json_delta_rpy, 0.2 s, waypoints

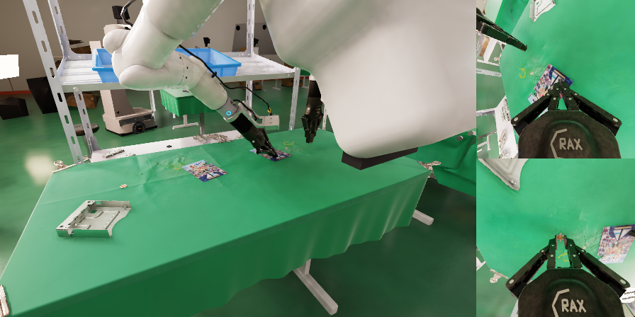R 377 -345 38, 0 0 -100, -12 99 0, 17. L 350 -147 16, -3 -70 -71, -69 52 -49, 0. Camera -345 385 381, 81 -43 -40, -47 -88 0

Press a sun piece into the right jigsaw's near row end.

{"right": {"position": {"x": 16.9, "y": 34.2, "z": -2.8}, "rotation": {"roll": -0.1, "pitch": 0.1, "yaw": 1.6}, "grip": 0.03}, "left": {"position": {"x": 0.4, "y": -1.4, "z": -0.8}, "rotation": {"roll": -0.1, "pitch": 0.1, "yaw": 0.1}}}
